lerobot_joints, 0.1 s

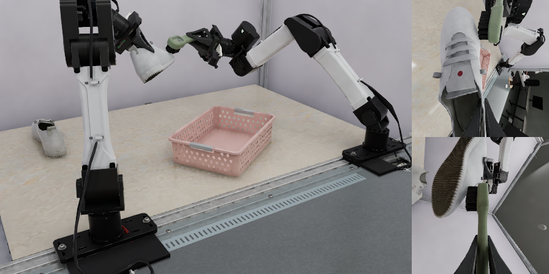R joints 24 135 96 80 -61 -81, 446 -37 304, -3 95 31, -46 -29 84, 15. L joints -20 110 123 -86 48 0, 322 146 309, -8 -76 -64, -43 -55 71, 6. Camera -721 591 555, 79 -46 -40, -51 -86 0
{"right_j1.pos": 24.4, "right_j2.pos": 135.1, "right_j3.pos": 96.3, "right_j4.pos": 80.0, "right_j5.pos": -61.3, "right_j6.pos": -80.8, "right_grip.pos": 15, "left_j1.pos": -20.4, "left_j2.pos": 109.7, "left_j3.pos": 122.7, "left_j4.pos": -85.9, "left_j5.pos": 48.0, "left_j6.pos": -0.3, "left_grip.pos": 6}

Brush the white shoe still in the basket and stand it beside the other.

{"right_j1.pos": 19.7, "right_j2.pos": 144.7, "right_j3.pos": 108.7, "right_j4.pos": 84.6, "right_j5.pos": -66.8, "right_j6.pos": -67.7, "right_grip.pos": 0, "left_j1.pos": -20.4, "left_j2.pos": 109.5, "left_j3.pos": 123.5, "left_j4.pos": -85.8, "left_j5.pos": 48.0, "left_j6.pos": 0.6, "left_grip.pos": 0}
